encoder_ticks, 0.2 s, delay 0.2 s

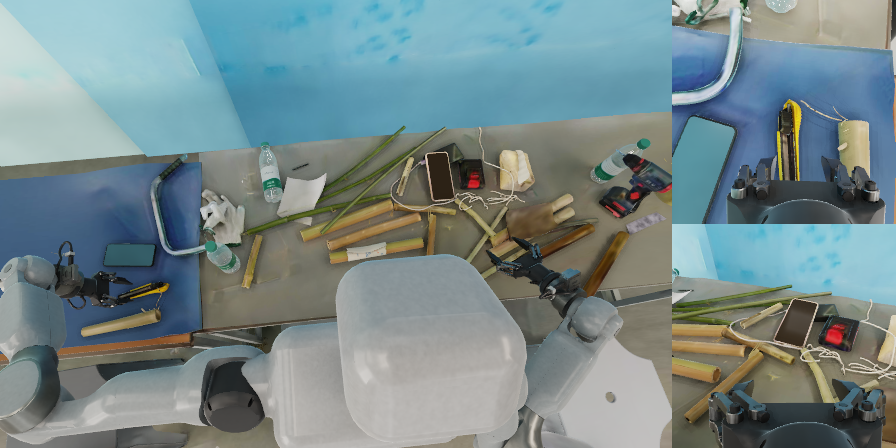R joints 84 -75 -86 115 5 -28 -78, 298 -452 142, 77 31 -56, 37 -93 -2, 89. L joints 96 0 -39 -61 -22 -28 73, 276 644 66, 3 -35 -93, -98 -17 4, 53. Camera 26 40 1198, 34 -2 -94, -9 -100 -1
3001,1198,1072,3359,2105,1724,1157,89,3144,2045,1600,1357,1792,1728,2881,53

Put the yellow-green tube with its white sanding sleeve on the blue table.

3001,1198,1072,3359,2105,1724,1157,89,3131,1959,1373,1315,1887,1787,3041,62
